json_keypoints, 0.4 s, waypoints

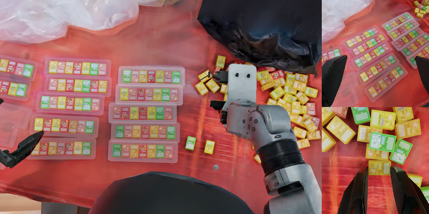R 309 -60 13, 32 5 -95, 17 -99 1, 23. L 152 276 180, 74 -32 -59, -35 -93 5, 82. Camera 103 27 799, 21 6 -98, 29 -96 0
{"right": {"points": [270.2, -65.6, 126.3, 305.1, -38.3, 12.6, 312.5, -81.0, 12.9]}, "left": {"points": [63.0, 314.2, 251.5, 133.9, 228.8, 183.1, 170.0, 323.8, 177.6]}}

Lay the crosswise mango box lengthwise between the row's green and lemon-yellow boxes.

{"right": {"points": [261.6, -69.4, 143.9, 293.4, -40.9, 30.6, 304.7, -72.0, 30.8]}, "left": {"points": [63.0, 314.1, 251.6, 133.8, 228.7, 183.2, 170.0, 323.6, 177.7]}}
